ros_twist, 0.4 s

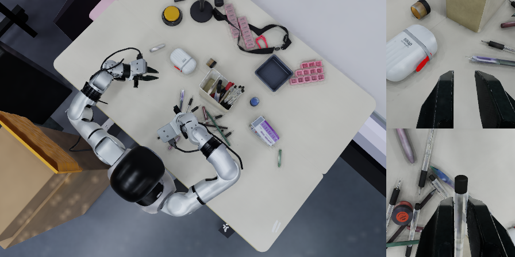R 208 50 157, -11 28 -95, 27 93 24, 9. L 299 226 133, 55 -66 -51, -77 -64 1, 16. Camera 138 -98 1328, 8 8 -99, 63 -77 -1

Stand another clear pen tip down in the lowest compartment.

right_twist: {linear: {x: 0.061, y: -0.008, z: 0.075}, angular: {x: 0.38, y: 0.30, z: -0.51}}
right_gripper: {position: 0.000}
left_twist: {linear: {x: 0.000, y: 0.000, z: 0.000}, angular: {x: 0.00, y: 0.00, z: 0.00}}
left_gripper: {position: 0.016}
